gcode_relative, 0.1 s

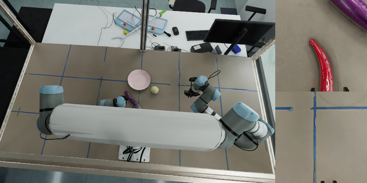R 405 -439 209, 0 0 -100, -1 -100 0, 17. L 263 135 53, 0 0 -100, -10 -99 0, 50. Camera -165 -14 1645, 37 2 -93, 7 -100 1

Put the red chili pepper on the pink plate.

T1 G91 G1 X0.0 Y0.0 Z0.0 A0.0 B0.0 C0.0 S16.8
T2 G91 G1 X0.1 Y0.0 Z-3.2 A0.0 B0.0 C0.0 S49.7
